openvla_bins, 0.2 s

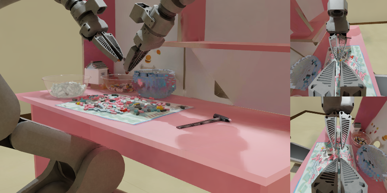R -55 -97 1188, -47 62 62, 64 -24 73, 5. L -94 -134 1209, 60 76 -25, -63 25 -73, 17. Camera 258, 0 -98 -19

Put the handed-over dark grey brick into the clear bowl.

126 125 129 132 127 129 9 128 128 128 128 128 128 36
